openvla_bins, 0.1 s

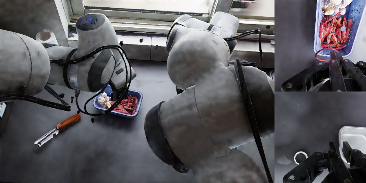R 169 72 1001, -27 86 43, -96 -25 -11, 20. L -41 10 954, 19 50 84, 17 -86 48, 6. Camera 966, 0 -49 -87

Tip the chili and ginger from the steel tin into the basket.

132 127 128 136 132 127 122 140 131 128 127 130 127 1
